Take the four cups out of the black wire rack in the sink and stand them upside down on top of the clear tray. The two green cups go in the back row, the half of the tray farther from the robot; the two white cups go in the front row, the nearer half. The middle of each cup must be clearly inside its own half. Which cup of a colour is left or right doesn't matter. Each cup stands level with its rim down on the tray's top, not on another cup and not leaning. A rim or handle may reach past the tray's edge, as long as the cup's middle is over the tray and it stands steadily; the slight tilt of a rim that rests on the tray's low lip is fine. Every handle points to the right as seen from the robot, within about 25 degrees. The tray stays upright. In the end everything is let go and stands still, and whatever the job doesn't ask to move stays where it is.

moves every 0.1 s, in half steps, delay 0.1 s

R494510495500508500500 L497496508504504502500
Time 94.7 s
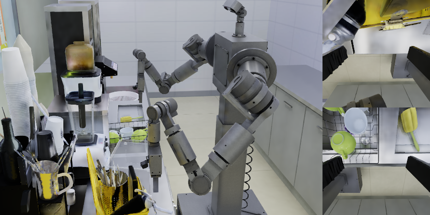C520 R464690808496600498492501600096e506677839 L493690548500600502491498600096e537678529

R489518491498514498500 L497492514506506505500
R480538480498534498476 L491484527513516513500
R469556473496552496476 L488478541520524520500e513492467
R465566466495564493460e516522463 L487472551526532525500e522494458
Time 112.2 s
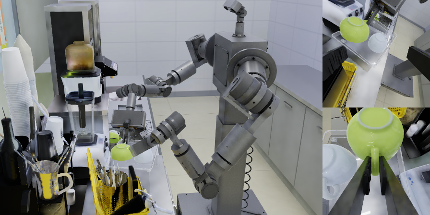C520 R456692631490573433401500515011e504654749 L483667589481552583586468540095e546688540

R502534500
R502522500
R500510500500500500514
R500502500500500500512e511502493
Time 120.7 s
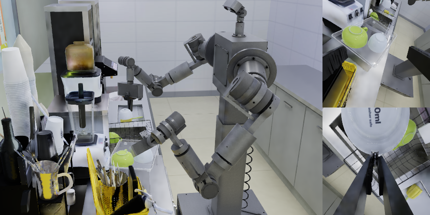C520 R456688751499600490410503544007e491669802 L483667589481552583586468540095e546688540

R560458388498472502493
R558460385498472502493
R556466381498472500493
R553472379498472500493
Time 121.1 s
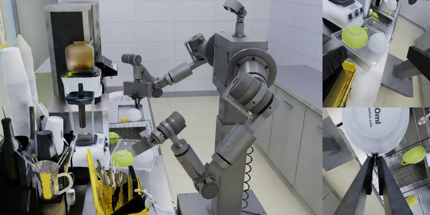C520 R468680726500599489403503525007e492664782 L483667589481552583586468540095e546688540

R547478376500474502493
R541484374500474502493
R535490371498476502493
R533496371498478502493
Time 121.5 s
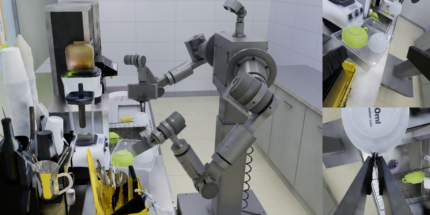C520 R476678699501599488400502506007e495656763 L483667589481552583586468540095e546688540

R529500370500480500493
R525502370500484500493e540450408
R522504388500490500493e543454418
R521506398500494500493
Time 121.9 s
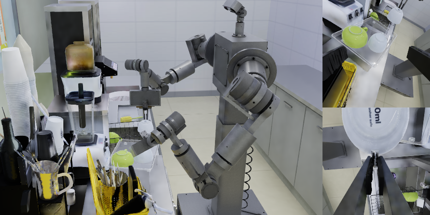C520 R480679676503599488400502497007e501648749 L483667589481552583586468540095e546688540

R513504429
R508500457
R502500480
R500500496
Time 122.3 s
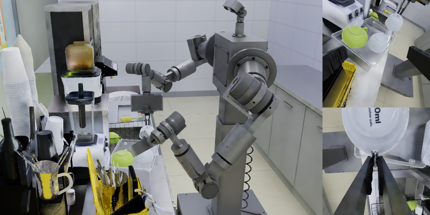C520 R482679665502599488400502496007e505642741 L483667589481552583586468540095e546688540

hold
hold
R500512500
R500524500498498502493
R500546500
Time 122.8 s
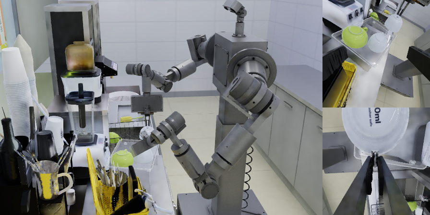C520 R482682665502599487400501495007e505644741 L483667589481552583586468540095e546688540

R500564502498500502493
R502560502
R502552502
R500534500
